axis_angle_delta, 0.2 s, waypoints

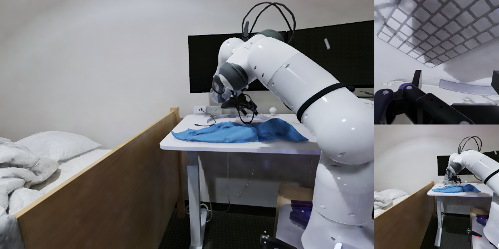R 667 341 58, 43 -47 -77, 57 80 -17, 88. Camera -525 116 300, 84 48 -24, 49 -87 -5

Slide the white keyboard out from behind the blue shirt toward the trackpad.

position: -3.0 5.0 0.2; rotation: 0.09 0.20 0.98 20.0
